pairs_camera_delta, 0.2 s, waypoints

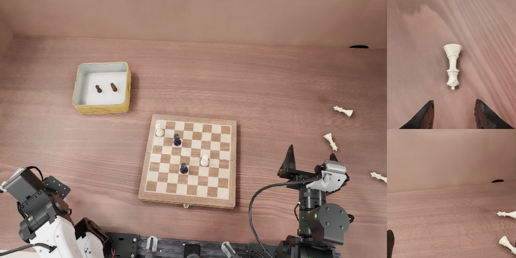R 293 63 656, 19 -87 45, 98 20 -2, 96. L -418 179 739, -53 2 85, 55 -76 36, 36. Camera 809, 0 -43 -90

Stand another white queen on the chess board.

R: position x=+0 y=+0 z=+0 rotation rx=+0.1 ry=+0.1 rz=+0.0 | L: position x=-11 y=+1 z=+18 rotation rx=+0.2 ry=-0.2 rz=+0.0 grip=-1
